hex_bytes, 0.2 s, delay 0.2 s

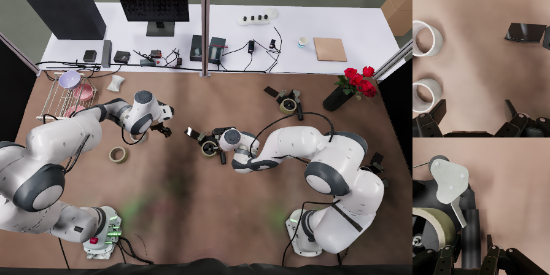R 113 1155 397, -2 98 17, 99 0 12, 42. L -241 1025 448, 0 100 0, 89 0 -46, 88. Camera 1182, 1 92 38, 100 -1 0

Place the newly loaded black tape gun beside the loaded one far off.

7FD7FD7F9800800800842800800800800800800000
